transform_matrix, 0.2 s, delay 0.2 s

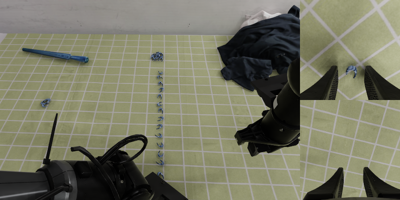R 284 -203 88, 12 2 -99, 20 -98 0, 28. L 142 57 13, -1 2 -100, -68 -73 0, 31. Camera 11 18 525, 68 0 -73, 0 -100 -1
right matrix: 0.971 0.203 0.125 0.284 0.202 -0.979 0.021 -0.203 0.126 0.004 -0.992 0.088; gripper: 0.028
left matrix: 0.733 -0.680 -0.012 0.142 -0.680 -0.733 0.017 0.057 -0.021 -0.004 -1.000 0.013; gripper: 0.031

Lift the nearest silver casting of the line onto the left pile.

right matrix: 0.972 0.202 0.123 0.284 0.201 -0.979 0.021 -0.203 0.125 0.004 -0.992 0.088
left matrix: 0.739 -0.674 -0.005 0.142 -0.673 -0.739 0.018 0.057 -0.016 -0.010 -1.000 0.008; gripper: 0.026
